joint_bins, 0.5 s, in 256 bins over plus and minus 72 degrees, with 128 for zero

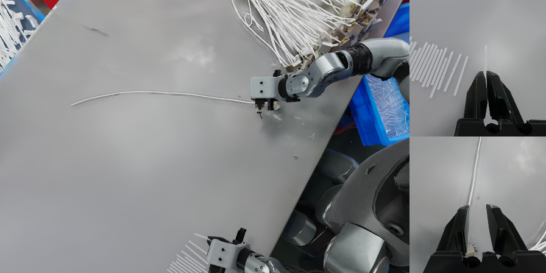R joints -69 -45 52 -9 79 62 -28, 325 -62 88, 53 23 -82, 67 -71 23, 20. L joints 28 19 39 -47 -51 57 13, 150 304 62, 66 27 -70, 39 -92 1, 3. Camera 245 226 773, 14 -15 -98, -73 -68 0

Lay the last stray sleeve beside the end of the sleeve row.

128 128 128 128 128 128 128 65 130 136 127 137 133 123 115 0
